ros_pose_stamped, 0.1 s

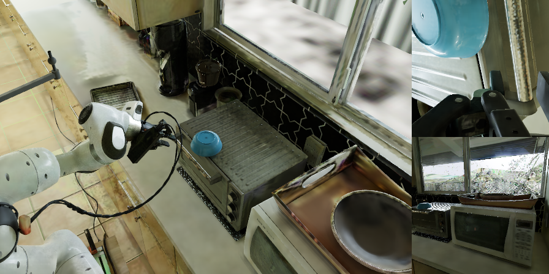R 413 291 298, 73 4 -68, -68 12 -72, 32. Camera 111 -570 1173, 34 64 -69, 89 -46 0
pose: {position: {x: 0.4133, y: 0.2908, z: 0.2982}, orientation: {x: -0.613, y: 0.681, z: -0.250, w: 0.313}}
gripper: {position: 0.0319}

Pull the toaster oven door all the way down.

pose: {position: {x: 0.4213, y: 0.2962, z: 0.3018}, orientation: {x: -0.642, y: 0.641, z: -0.271, w: 0.322}}
gripper: {position: 0.0324}
